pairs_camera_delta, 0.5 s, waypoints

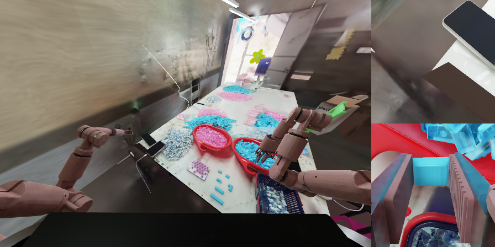R 450 222 628, 0 80 60, 98 11 -15, 22. L -440 71 774, -1 11 99, 100 -1 1, 81. Base. Camera 704, 0 -80 -61

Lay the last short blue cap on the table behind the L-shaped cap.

R: position x=-120 y=+47 z=-27 rotation rx=+0.1 ry=-35.3 rz=-27.3 grip=-4 | L: position x=+0 y=+0 z=+0 rotation rx=+0.4 ry=+0.1 rz=-0.4 | base forward=+0 left=+0 turn_left=-0.1
